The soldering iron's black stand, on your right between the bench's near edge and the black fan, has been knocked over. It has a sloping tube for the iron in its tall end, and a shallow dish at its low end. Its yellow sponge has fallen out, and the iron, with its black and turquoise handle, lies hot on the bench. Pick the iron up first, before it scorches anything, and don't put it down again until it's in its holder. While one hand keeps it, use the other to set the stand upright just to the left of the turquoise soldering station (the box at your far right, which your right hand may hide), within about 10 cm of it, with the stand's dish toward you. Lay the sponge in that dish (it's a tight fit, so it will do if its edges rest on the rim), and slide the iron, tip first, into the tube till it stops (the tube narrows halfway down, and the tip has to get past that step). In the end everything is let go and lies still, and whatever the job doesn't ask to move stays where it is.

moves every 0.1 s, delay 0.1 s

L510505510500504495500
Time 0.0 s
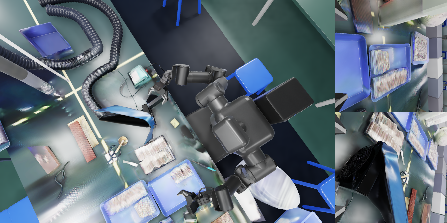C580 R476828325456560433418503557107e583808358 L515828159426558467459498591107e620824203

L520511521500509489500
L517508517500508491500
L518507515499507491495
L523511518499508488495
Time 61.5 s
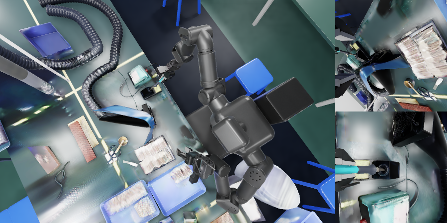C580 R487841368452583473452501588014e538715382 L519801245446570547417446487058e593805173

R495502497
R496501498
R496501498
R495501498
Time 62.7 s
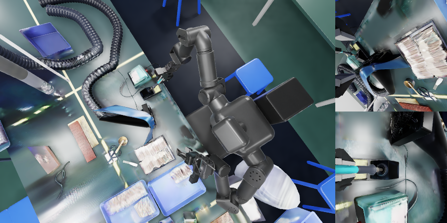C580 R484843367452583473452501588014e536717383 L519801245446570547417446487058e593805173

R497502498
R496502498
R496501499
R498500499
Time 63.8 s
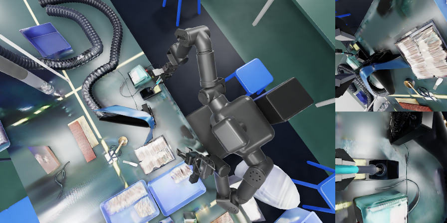C580 R481843366456586475452501588014e535716382 L519801245446570547417446487058e593805173

R496504498
R497504498
R498503499
R498502500
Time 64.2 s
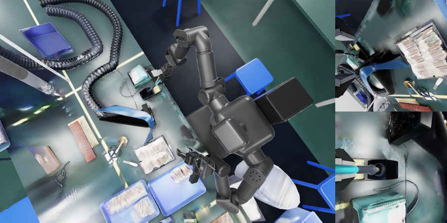C580 R480844365456586475452501588014e534717382 L519801245446570547417446487058e593805173

R498503499
R497503499
R497503499
R498503499
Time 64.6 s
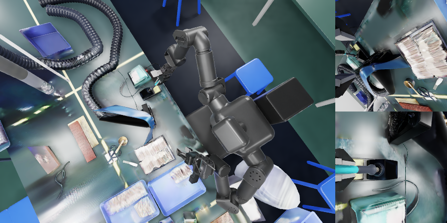C580 R479845364457586475452501588014e533718382 L519801245446570547417446487058e593805173

R498502499
R498502499
R497503499
R497503499
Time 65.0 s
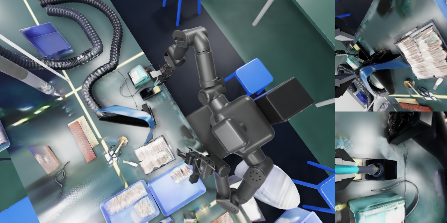C580 R478846364457586475452501588014e533719382 L519801245446570547417446487058e593805173

R497503499
R497502499
R497502499
R498502499
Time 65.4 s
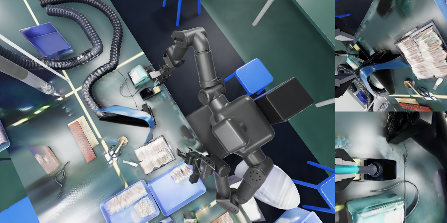C580 R477847363457586475452501588014e532720382 L519801245446570547417446487058e593805173

hold
hold
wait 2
R500500500500500500540
R500500500500500500540
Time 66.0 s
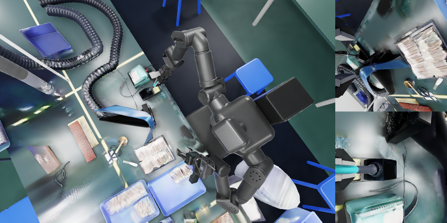C580 R477848363456586475452501588021e533719382 L519801245446570547417446487058e593805173

R509484505500500500532
R518468510500500500512
R520459514
R520459512
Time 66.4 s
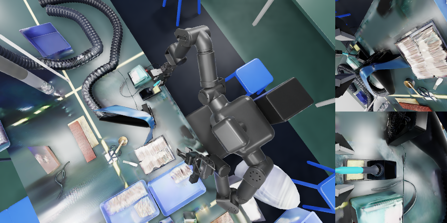C580 R482837366456586474452502587053e538711379 L519801245446570547417446487058e593805173

R518458511
R518458511
R511475507
R504493503
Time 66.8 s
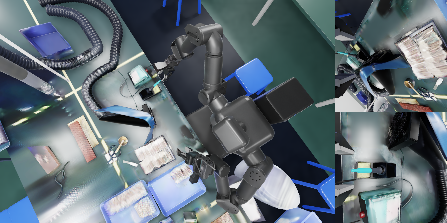C580 R488822370456586475452501588053e547699373 L519801245446570547417446487058e593805173

hold
hold
hold
hold
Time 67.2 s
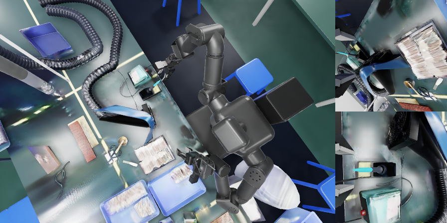C580 R488822369456586475452501587053e547698372 L519801245446570547417446487058e593805173

hold
hold
hold
hold
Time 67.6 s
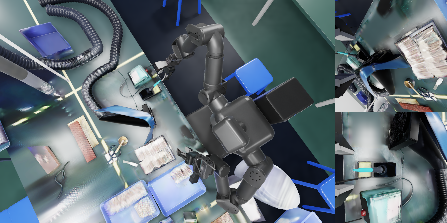C580 R488822369456586475452501588053e547698372 L519801245446570547417446487058e593805173

hold
hold
hold
hold
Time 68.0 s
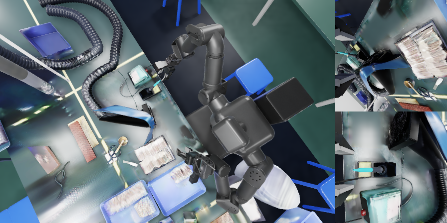C580 R488822369456586475452501588053e547698372 L519801245446570547417446487058e593805173

hold
hold
hold
hold
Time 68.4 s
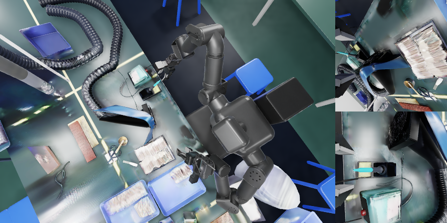C580 R488822369456586475452501588053e547698372 L519801245446570547417446487058e593805173

done
